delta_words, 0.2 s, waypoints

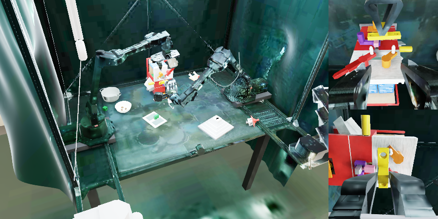R 15 764 1218, -39 1 92, -4 -100 0, 13. L 1 666 1231, -4 97 23, -92 5 -39, 43. Camera 936, 0 62 78, 100 0 0

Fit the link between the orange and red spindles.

R up 11 away 4 tipleft 1 close 13 L right 2 tipaway 0 open 1
